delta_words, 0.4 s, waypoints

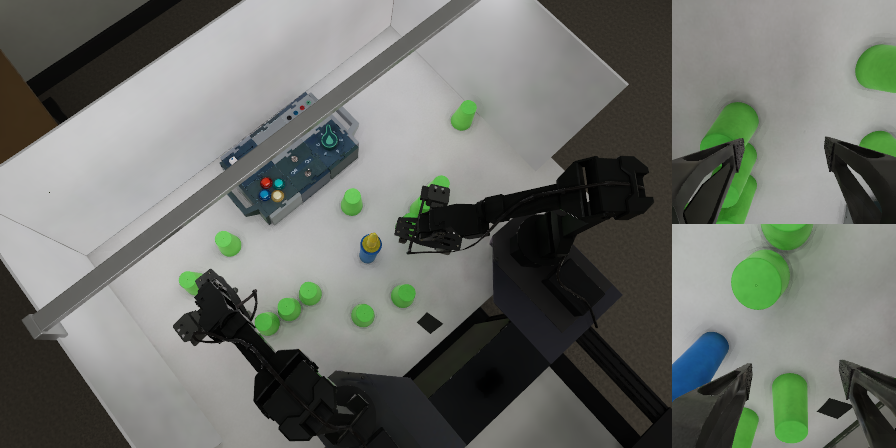R 207 1147 250, 0 100 0, 97 0 -24, 69. L -245 1152 101, 1 100 1, -64 0 77, 69. Camera 1275, 0 97 25, 100 0 0

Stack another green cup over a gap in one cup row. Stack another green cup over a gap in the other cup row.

R left 31 down 2 near 115 ccw 8 open 1 L left 123 up 5 away 67 tipaway 0 open 1
